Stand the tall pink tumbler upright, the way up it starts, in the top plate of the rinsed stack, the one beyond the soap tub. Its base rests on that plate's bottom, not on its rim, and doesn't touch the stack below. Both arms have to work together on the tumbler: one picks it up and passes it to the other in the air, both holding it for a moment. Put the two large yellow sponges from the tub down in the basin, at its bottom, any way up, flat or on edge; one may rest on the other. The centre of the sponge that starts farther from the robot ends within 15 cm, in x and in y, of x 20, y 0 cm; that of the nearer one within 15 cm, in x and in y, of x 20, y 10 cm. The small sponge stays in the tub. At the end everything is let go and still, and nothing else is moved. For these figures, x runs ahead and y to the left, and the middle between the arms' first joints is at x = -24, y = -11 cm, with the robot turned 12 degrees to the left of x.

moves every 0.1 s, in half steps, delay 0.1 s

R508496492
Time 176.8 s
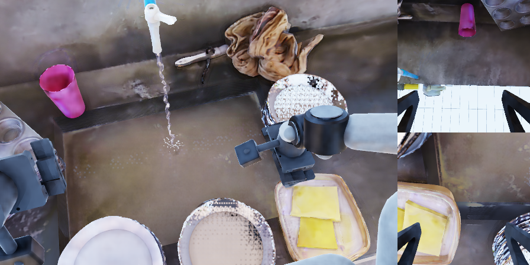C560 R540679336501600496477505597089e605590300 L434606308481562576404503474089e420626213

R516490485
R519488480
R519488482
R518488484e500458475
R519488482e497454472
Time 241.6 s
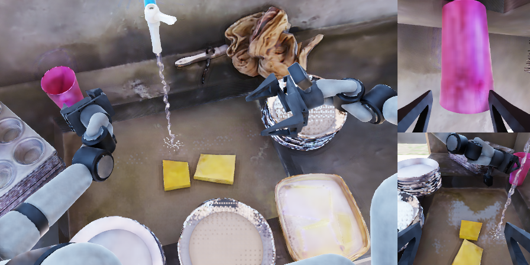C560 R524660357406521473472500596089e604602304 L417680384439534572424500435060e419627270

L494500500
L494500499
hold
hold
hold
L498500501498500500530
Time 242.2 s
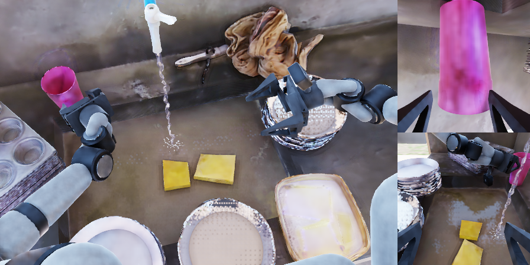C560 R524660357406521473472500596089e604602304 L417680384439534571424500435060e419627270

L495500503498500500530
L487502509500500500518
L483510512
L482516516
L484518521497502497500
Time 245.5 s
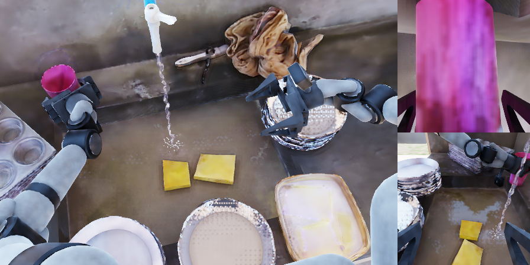C560 R524660357406521473472500596089e604602304 L405687396439536570425500434087e427630280

L495492503502498500488
L495492503502498500488
L496494501502498500488
L494494500502498500488
L496494501502500500494e499490504
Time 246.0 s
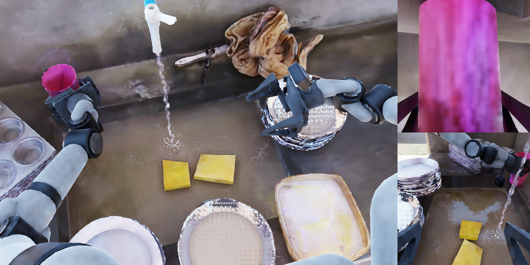C560 R524660357406521473472500596089e604602304 L405687397439536571425501434078e427630281

L498496501501500502494e501490504
L498498500500500502494
L500500500500500500504
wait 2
L502488500
L500474500
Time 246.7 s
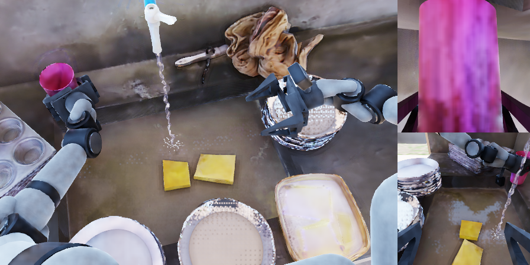C560 R524660357406521473472500596089e604602304 L404686397438535571425501434078e427629281

L500456494
L504442493
L507444487
L506450483
L503472488
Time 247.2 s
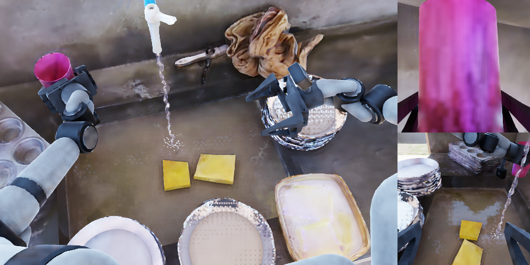C560 R524660357406521473472500596089e604602304 L406674395438534571425502434078e423623278

L499492496
L499504496
L501504496
L501504496
L501504496
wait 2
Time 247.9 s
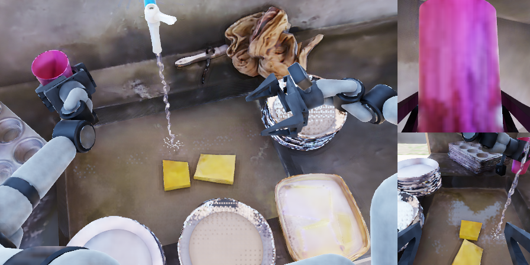C560 R524660357406521473472500596089e604602304 L406672394438534571425501434078e420620276

hold
L521494489500512500500
L541486475500522500500
L551480468500530500500
L548472467502532500500
L529476476502522500500
L531476477501522502500
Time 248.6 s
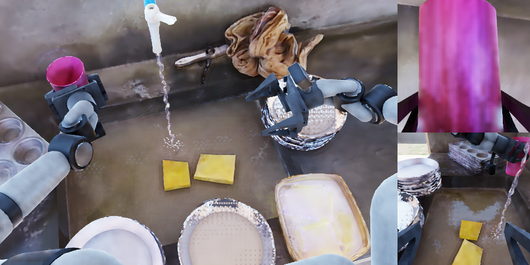C560 R524660357406521473472500596089e604602304 L417670387454535581413500451078e415615269

L549472471502530500500
L541476475502524500500
L535476476503524503500e487484470
L549472471504530501500e486482466
L541482475502524500500
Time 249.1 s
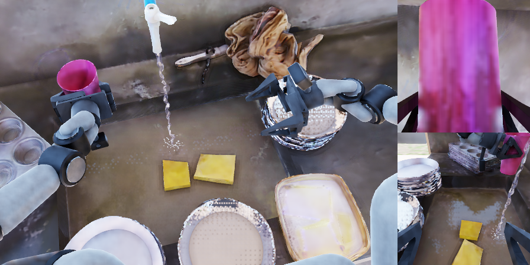C560 R524660357406521473472500596089e604602304 L429664380474535590404501472078e412608262

L537486474500524502500
L553482470500530502500
L546486474500526502500
L542480482503524503500
L553480476502530500500
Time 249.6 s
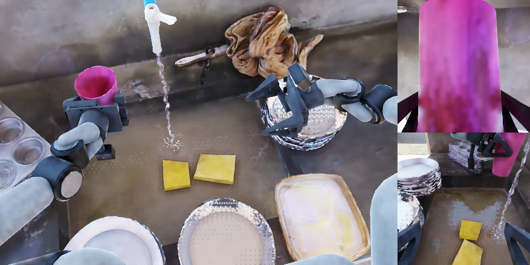C560 R524660357406521473472500596089e604602304 L440661373494535593400501493078e410603256

L550486480500526500500
L546486481501526502500
L557486477501532502500
L550490480502526500500
L549488484502524500500e499504496
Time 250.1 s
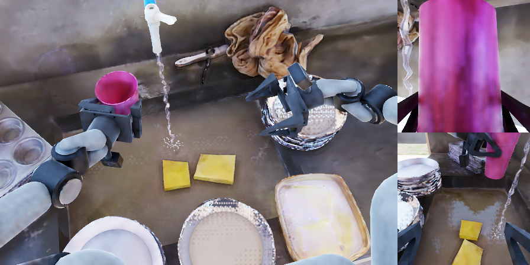C560 R524660357406521473472500596089e604602304 L454659368517535592402501518078e410600254

L561490480502530500500
L553492485502526500500
L551496486502524500500
L568494484502530500500
L561492486502526499500
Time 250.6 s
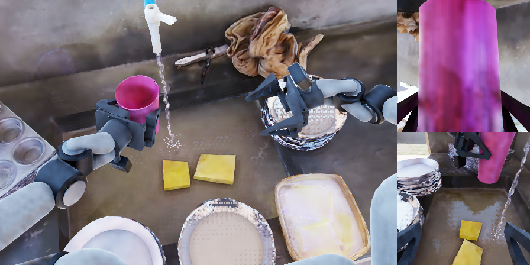C560 R524660357406521473472500596089e604602304 L466657363536535586408500539078e410601254

L562494485500528498500
L568494482500532500500
L556494489502526500500
L556496489502526500500
L566496484502530500500
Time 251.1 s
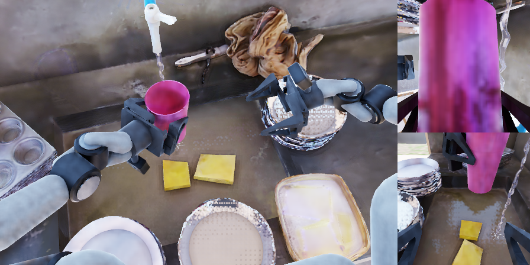C560 R524660357406521473472500596089e604602304 L482656359556534575420502560078e411603258

L555496487502526500500
L544498490501522502500e510494527
L537500491501520502500e512490528
L539492493502520500500
L534490496504516499500
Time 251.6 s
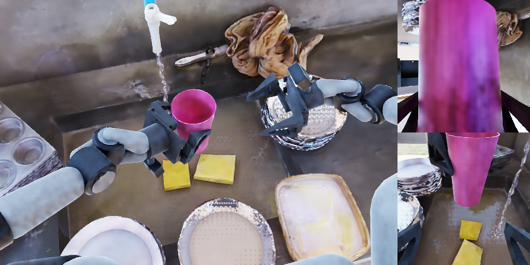C560 R524660357406521473472500596089e604602304 L495657354571535561434502575078e413604263

L523496500502510500500
L516498500502508500500e511482521
L515498500502510500500e511474521
L514492501502508500500
L514490503504506501500
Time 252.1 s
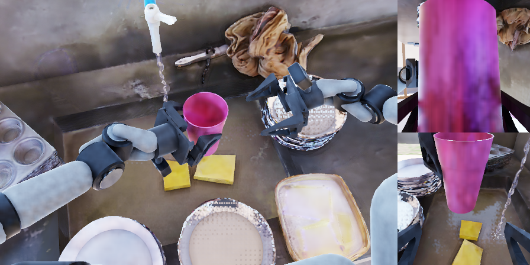C560 R524660357406521473472500596089e604602304 L501657352576535555441502581078e415602267

L514494501502506500500
L513496499502508500500e512478519
L510496500502508500500e514472520
L505492505
L502490507
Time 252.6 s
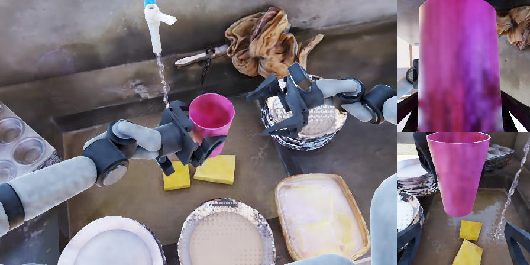C560 R524660357406521473472500596089e604602304 L503657351578536551445501583078e416599270

L501494504
L499496504
L499496504
L500498502
hold
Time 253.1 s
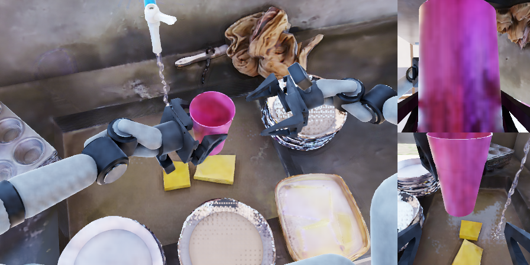C560 R524660357406521473472500596089e604602304 L504656352578535551445501584078e417599271

hold
R489504495
R478506490498500501500
R472508489
R472506487
R473508485
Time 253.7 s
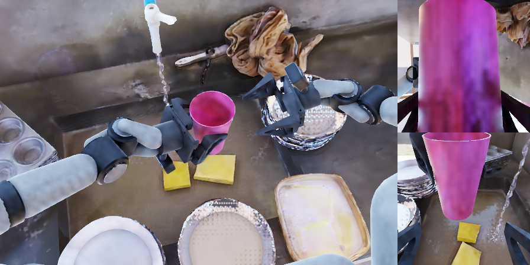C560 R522660357406520474473499596089e604603305 L504656352579535551445501584078e417599271

R472510487
R469512484
R467510483
R469510484
R468508486
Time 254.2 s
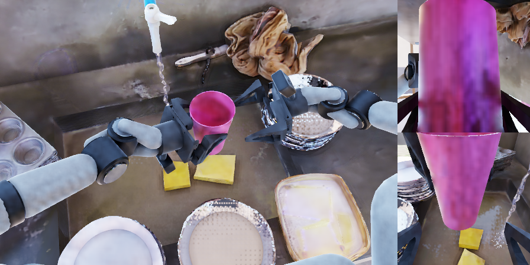C560 R515662354406520474473500596089e603604306 L504656352579535551445501584078e417599271

R476506490
R478504490
R476508490
R474508489
R474506487
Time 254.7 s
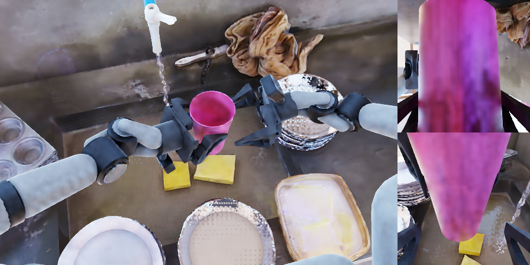C560 R510663353406520474473500596089e601606307 L504656352579535551445501584078e417599271

R478506490
R480506491
R482506491
R482506491
R484504492
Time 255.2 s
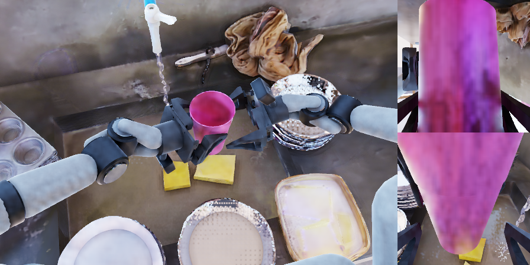C560 R506664352406520474473500596089e600607308 L504656352579535551445501584078e417599271

R484504492
R487504493
R489504493
R487504493
R485504492
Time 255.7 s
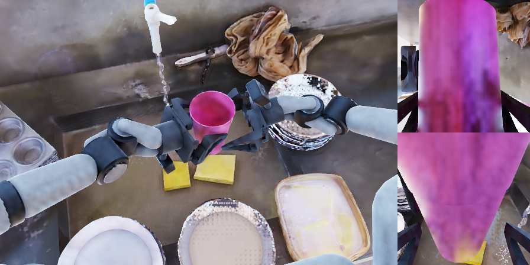C560 R504664351406520474473500596089e600608308 L504656352579535551445501584078e417599271

R485504492
R487504493
R487504493
R486504490
R485504492
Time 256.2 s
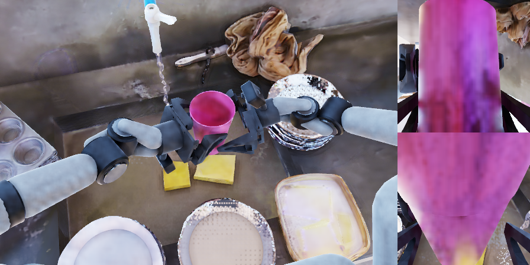C560 R501665350406520474473500596089e599608309 L504656352579535551445501584078e417599271

R485504492
R491504494500498500494
R495504495500498500494
R497504495500500500488
R497504495500500500488
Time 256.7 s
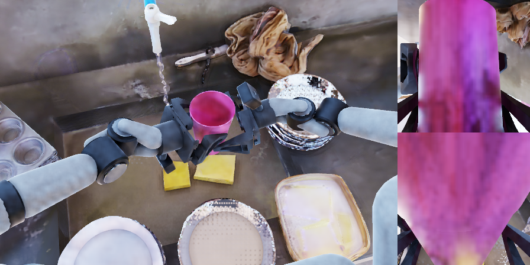C560 R499665350406520474473500596081e598609309 L504656352579535551445501584078e417599271

R499504496500500500488
R499504498500500498488
R498502500500500498488
R498502500500500500488
R499502498500500500494
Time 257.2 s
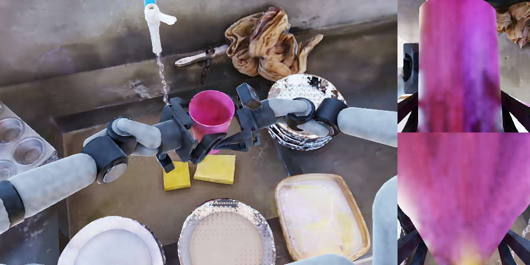C560 R499665349406520473473500596069e598609309 L503656352578535551445500584078e417599271

R499502498500500500494
R500502500500500500494
R500502500500500500504
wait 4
L500500502500498500514
L500500502500498500512
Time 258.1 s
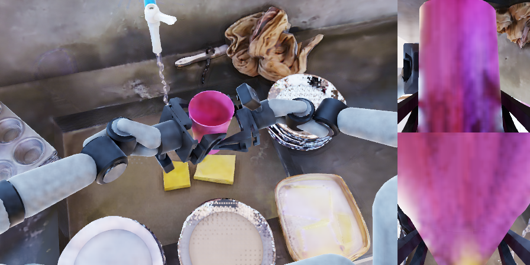C560 R499665349406520473473500596069e598609309 L503656352578535551445500584079e417599271

L500500500500500500509
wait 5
R510498502 L491496494
R519498505 L482490489
R525500506 L475488485
R527500507 L473488483e500464484
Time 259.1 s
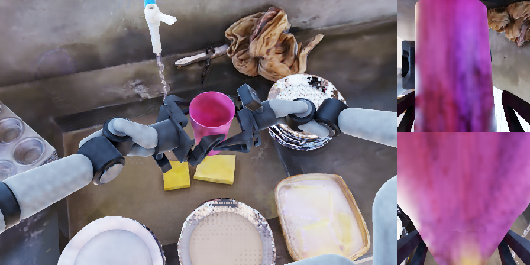C560 R500665349406520473472500596069e598609309 L501655351578535552445500583088e416597270

R519502505 L480494489e505466495
R520500511 L481490493
R524496512500502502500 L477490494
R531496516500504500500 L474490487
R533500515 L475492485
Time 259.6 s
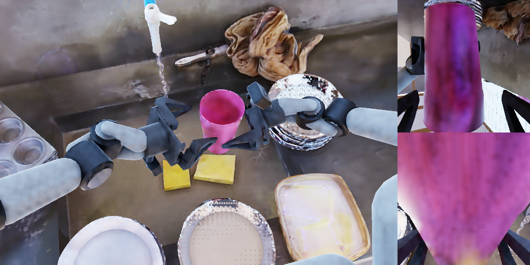C560 R505666350406520473473501596069e600608308 L496652349578535552445499583089e416591266

R532498514500504500500 L478492482e503470486
R530498514 L480490483e507466489
R520498509 L485492492
R521498514502506500500 L484492500
R523496516501508502500 L483496496
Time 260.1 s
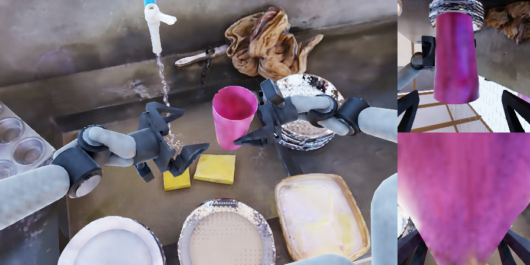C560 R512666353405520475475501597069e602607306 L493651344579534551446500584089e416586263

R528498519500510500500 L481494493
R530500522500512500500 L484494492e506478493
R529498524502512500500 L484494492e508476494
R529498524502512500500 L483494494
R529498524500510500500 L485492492
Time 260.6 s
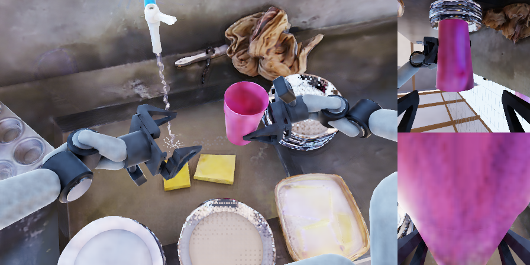C560 R518666356404520482482501598069e603606305 L490649343579535551445500584089e417583261

R520498517500508500500 L489494495
R521498516502508500500 L493500496
R523498516501508502500 L497502497
R528498521500512500500 L499502498e509488506
R530498522500512500500 Le510486509
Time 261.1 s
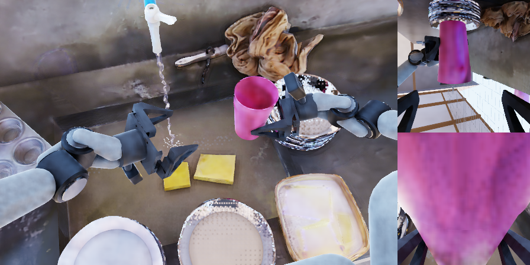C560 R523666360403520489489501599069e604605304 L488648342578534552445500583089e417581260

R530498522500510500500
R530500522502510500500 L501496502
R530498520502510500500
R519498513500508500500
R521498516500508500500
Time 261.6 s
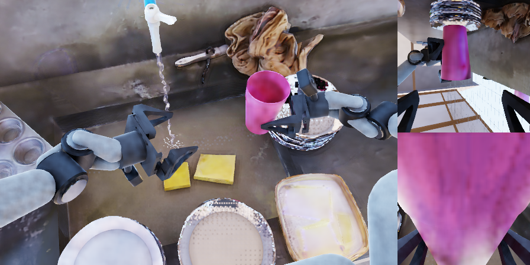C560 R529666364402520496496501600069e606604302 L488648342578535551445500584089e418580261

R524496520500510500500 Le508488508
R532498522502512500500 L496504499e510488509
R532498522502512500500
R530500522500510500500
R530498522500510500500
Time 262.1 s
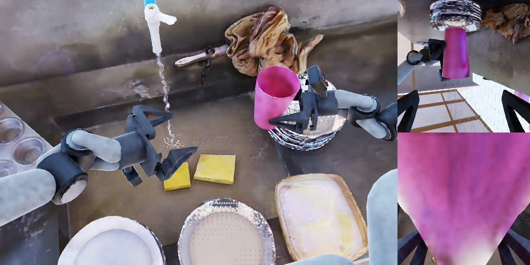C560 R535667367402520503504501600069e606603301 L488649342578535551445500584089e419578262

R530496522502510500500
R521498514502508500500
R521498516502508500500
R524496518502510500500
R532498522500512500500
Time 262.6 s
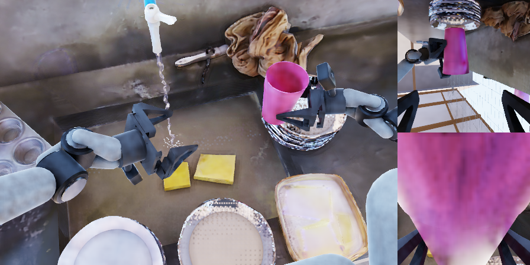C560 R540667371403520509510501600069e607603301 L488648342578534552445500584089e419578262

R532498522500512500500 Le509492506
R532498522502510500500 Le508490508
R530498522502510500500
R530498520500510500500 L501496502
R519496513500508500500
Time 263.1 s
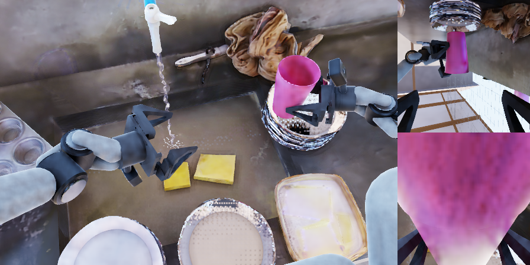C560 R546667375404520518518501598069e607603300 L488649342578535551445500584089e420577263

R521496516502508499500
R526498519502510500500
R532498522502512500500
R532498520500510500500
R530496520500510500500
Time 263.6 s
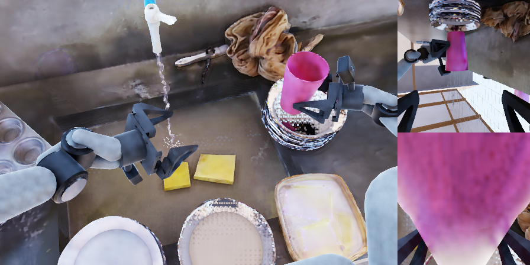C560 R551667378405521524525501597069e608603300 L488648342578534552445500584089e420577263

R532496522500510500500
R530498520500510500500
R521500514502508500500
R515508508
R516516510500506500500
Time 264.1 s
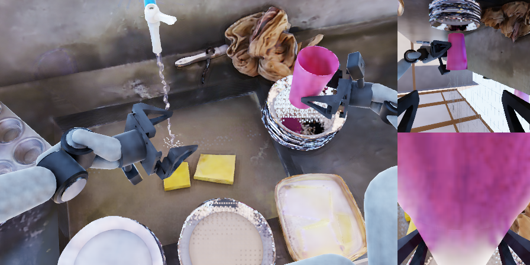C560 R557667382407521530531501595069e608603299 L488648342578535552445500584089e420577263

R517516513500506500500
R508514510502504500500
R510512511
R510512509500504500500
R509510506
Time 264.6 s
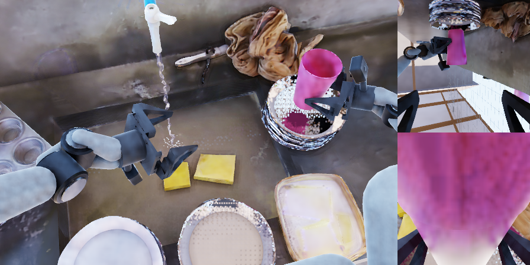C560 R561671384408521534535501594069e608606300 L488648342578535552445500584089e420577263

R507510506502504500500 Le507494506
R507508506 Le507494506
R505504505
R502504507
R503506505
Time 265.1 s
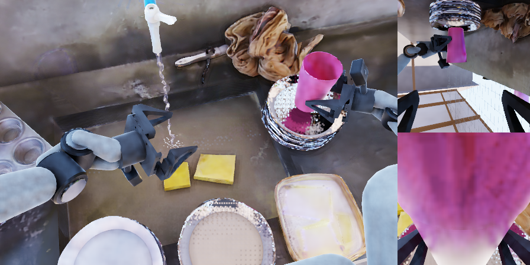C560 R562674385409522536537501593069e607608301 L488649342578535551445500584089e421576264

R501508502
R500508502
R500508502
R500506502
R500508500
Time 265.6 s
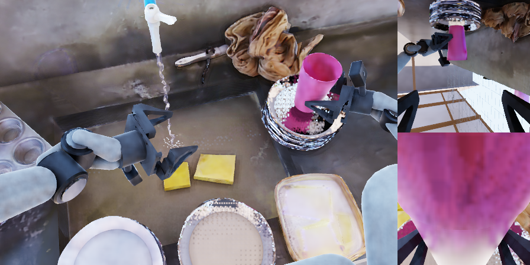C560 R563676386409521537538501593069e606610301 L488648342578535551445500584089e421576264

R498508500
R498508500
R498510500
R500506500
hold
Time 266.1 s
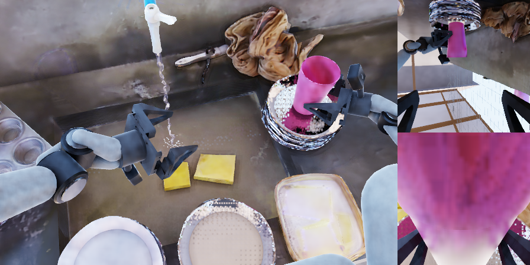C560 R562678386409521537538501593069e606612302 L488648342578535551445500584089e421576264

hold
hold
hold
R500500500500500500523
R500500500500500500523
R500500500500500500515
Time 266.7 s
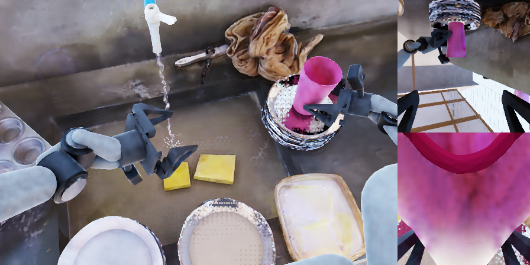C560 R562678386409521537538500593082e606613302 L488648342578535551445500584089e421576264

hold
R512498495
R521494491
R523494491
R527492492
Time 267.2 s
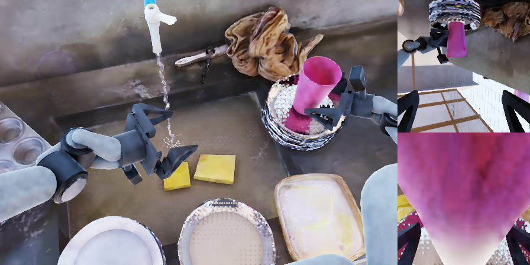C560 R564678384409521536537500593090e606612301 L488648342578535551445500584089e421576264

R525492492
R529492491
R529490491
R525490492
R525488492
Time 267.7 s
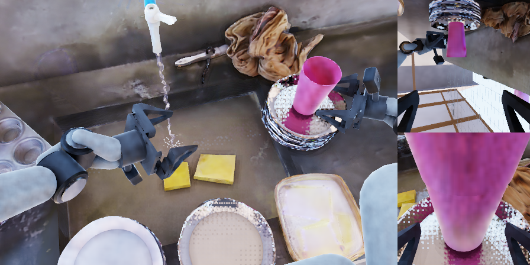C560 R570677382409521536537500593090e608610299 L488648342578535551445500584089e421576264

R525484492
R525482490
R523482489
R523484489
R516488492
